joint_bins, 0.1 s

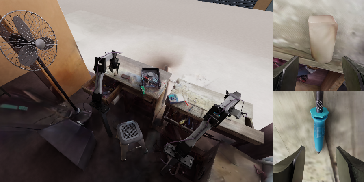R joints -20 143 134 -64 7 80, 522 -577 65, 24 -22 -94, -95 16 -28, 43. L joints 21 132 114 -56 1 1, 452 572 57, 28 9 -96, 34 -94 1, 61. Camera -389 -285 982, 57 37 -74, 54 -84 0

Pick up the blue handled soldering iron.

128 134 134 125 128 128 124 124 120 122 132 128 128 181
